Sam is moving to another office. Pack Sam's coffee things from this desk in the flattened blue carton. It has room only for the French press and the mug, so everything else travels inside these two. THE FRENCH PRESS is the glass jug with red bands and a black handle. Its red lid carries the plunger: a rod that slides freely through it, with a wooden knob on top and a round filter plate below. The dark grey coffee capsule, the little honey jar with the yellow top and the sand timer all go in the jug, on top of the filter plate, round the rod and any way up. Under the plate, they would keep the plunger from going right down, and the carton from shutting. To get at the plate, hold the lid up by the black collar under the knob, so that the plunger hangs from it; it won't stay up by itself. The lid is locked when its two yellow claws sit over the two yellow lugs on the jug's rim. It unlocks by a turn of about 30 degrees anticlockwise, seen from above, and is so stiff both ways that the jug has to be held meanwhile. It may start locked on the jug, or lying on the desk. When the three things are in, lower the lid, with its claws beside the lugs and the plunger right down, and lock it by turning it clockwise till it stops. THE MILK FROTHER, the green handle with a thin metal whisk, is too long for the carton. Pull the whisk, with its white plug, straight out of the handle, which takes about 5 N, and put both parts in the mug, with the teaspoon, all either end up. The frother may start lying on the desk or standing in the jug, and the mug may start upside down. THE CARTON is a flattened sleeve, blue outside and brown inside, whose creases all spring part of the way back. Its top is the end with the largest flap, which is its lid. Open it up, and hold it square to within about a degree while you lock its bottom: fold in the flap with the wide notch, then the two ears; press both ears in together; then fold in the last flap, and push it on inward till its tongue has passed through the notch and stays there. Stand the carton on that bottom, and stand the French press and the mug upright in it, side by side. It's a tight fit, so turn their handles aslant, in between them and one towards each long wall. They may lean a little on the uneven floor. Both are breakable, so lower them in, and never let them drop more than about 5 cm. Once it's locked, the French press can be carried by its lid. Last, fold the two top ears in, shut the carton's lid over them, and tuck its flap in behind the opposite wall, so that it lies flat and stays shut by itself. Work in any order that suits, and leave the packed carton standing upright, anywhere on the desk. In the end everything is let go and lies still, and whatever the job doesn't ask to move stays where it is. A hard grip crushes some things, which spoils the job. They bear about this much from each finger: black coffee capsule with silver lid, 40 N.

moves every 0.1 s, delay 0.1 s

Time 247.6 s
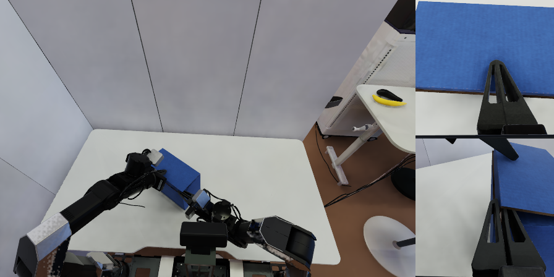C552 R479669324419501559559499581006 L466666343542565564583501444000

R509500495
R514499491
R518500488
R522500485
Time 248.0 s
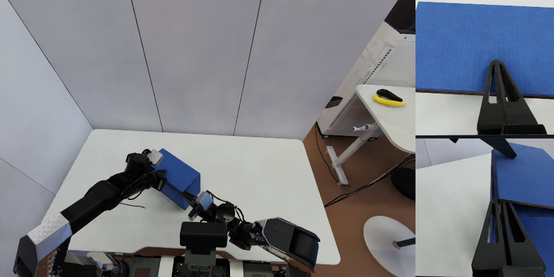C552 R483669322420500559559499580006 L466666343542565564583501444000

R524500483
R527494480500499499540 L500502500
R527489480500499499540 L500504500
R523486483500499500540 L500504500
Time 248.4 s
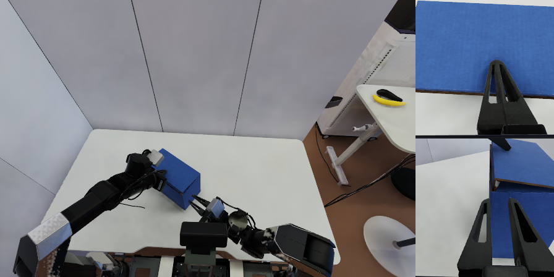C552 R491668316420501560560499580030 L466667343542565564583501444000

R519488485500500500540 L500502500
R517492487500500500540 L500502501
R514494488500499500528
R511496491500499499513 L500501500
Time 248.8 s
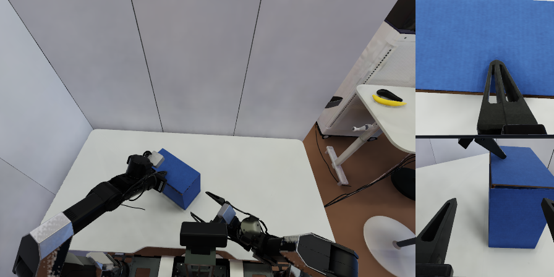C552 R498664311420500560560500580090 L466669342542565563583501444000

R509498492
R508499493 L500499501
R507500494 L500499501
R505501495
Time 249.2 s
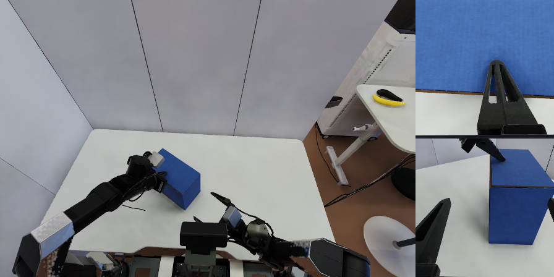C552 R501662309420499559559500580097 L466669342542565563583501444000

R503502497 L500502501
R501503498 L500504501
R500505498 L500504500
R500505499 L500503500
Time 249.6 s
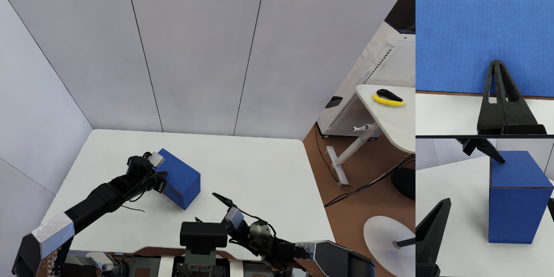C552 R502661308420499559559500580097 L466670343542564564583501444000

R500505499 L500503499
R500505499 L500503499
R500504499 L500503500
R500502499 L500503500
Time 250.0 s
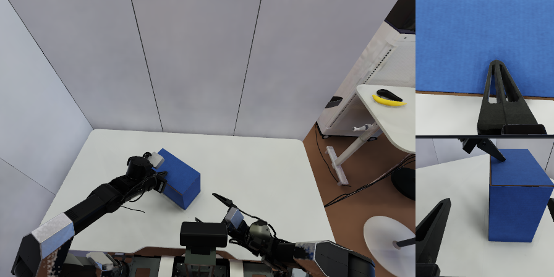C552 R502662308420500559559499580097 L466670343542564564583501445000

L500503500
L500503499
L500503500
L500503500
L500502500
L500502499
L500502499
L500502500
L499502500
L499502500
L498489497
L496476495
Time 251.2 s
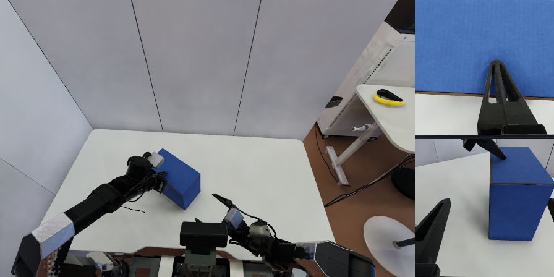C552 R502662308419501559559499581097 L466670343542564564583501444000

L489466485501500499540
L484456479505500497540
L484457480507500496540
L489464486507499495540
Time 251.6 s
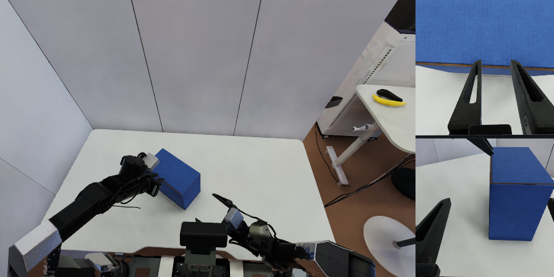C552 R502662308419501559559499581097 L461664335539570560583501444037

L492474490505499496540
L494477493505500496537
L495477495506500496521
L495478496506499497508
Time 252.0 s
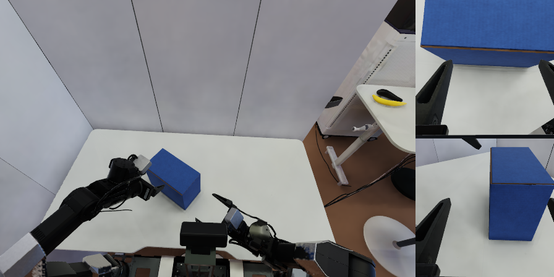C552 R502662308419501559559499581097 L458660331540569560583500444092

L496479496506500497500
L496479496506500496500
L496479496506500496500
L496480497506500497500
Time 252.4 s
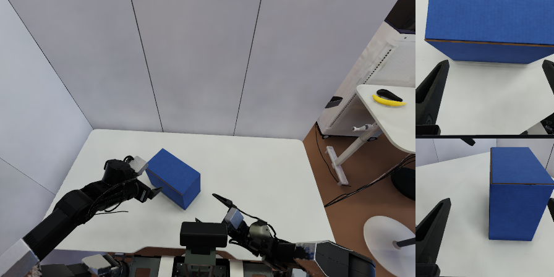C552 R502662308419501559559499581097 L456659329540569560583500444096

L498482499506500497500
L500483500505499496500
L500483501505499496500
L500483501506500496500
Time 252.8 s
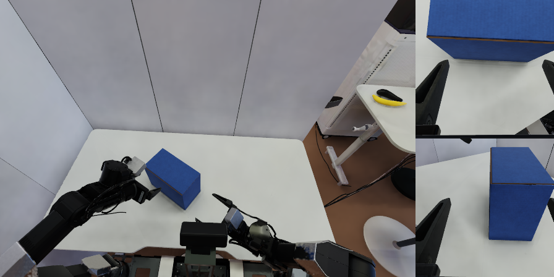C552 R502662308419501559559499581097 L455658328540569560583500444096

L500484502506500497500
L500484501506500497500
L501488501504500497500
L500492501
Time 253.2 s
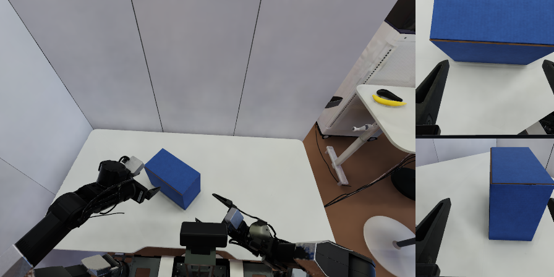C552 R502662308419501559559499581097 L455655328541567562583500444096

L500496501
L500498501
hold
hold
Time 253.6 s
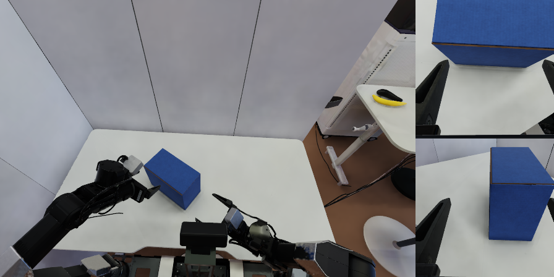C552 R502662308419501559559499581097 L455654328542565563583500445096

hold
hold
hold
hold
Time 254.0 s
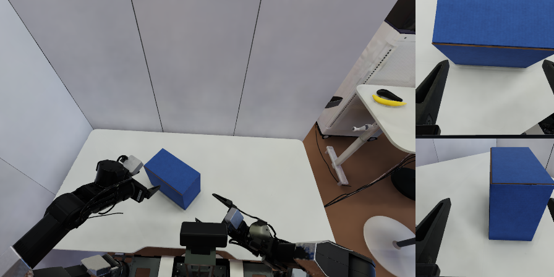C552 R502662308419501559559499581097 L455654328542565563583500445096

hold
hold
hold
hold
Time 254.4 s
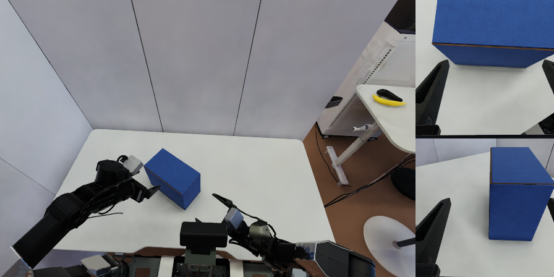C552 R502662308419501559559499581097 L455654328542565563583500445096

hold
hold
hold
hold
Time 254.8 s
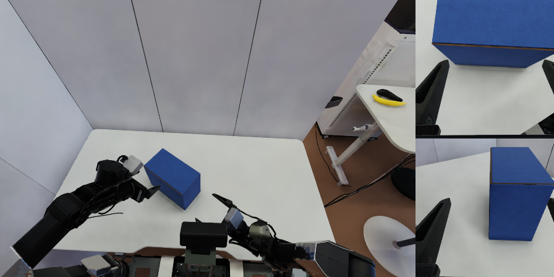C552 R502662308419501559559499581097 L455654328542565563583500445096

done
